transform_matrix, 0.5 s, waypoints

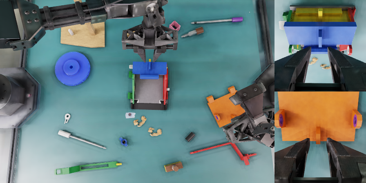R -77 -288 28, 28 12 -95, 42 -91 1, 22. L 103 -13 108, -31 0 -95, -3 -100 1, 21. Camera -156 -7 792, 22 4 -97, 0 -100 -5
right matrix: 0.865 0.415 0.282 -0.077 0.397 -0.910 0.122 -0.288 0.307 0.006 -0.952 0.028; gripper: 0.022
left matrix: 0.952 -0.033 -0.305 0.103 -0.035 -0.999 0.000 -0.013 -0.305 0.011 -0.952 0.108; gripper: 0.021

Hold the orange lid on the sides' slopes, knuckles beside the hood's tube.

right matrix: 0.875 0.392 0.284 -0.072 0.375 -0.920 0.116 -0.286 0.307 0.004 -0.952 0.019
left matrix: 0.952 -0.034 -0.306 0.103 -0.035 -0.999 0.001 -0.013 -0.306 0.010 -0.952 0.108; gripper: 0.020
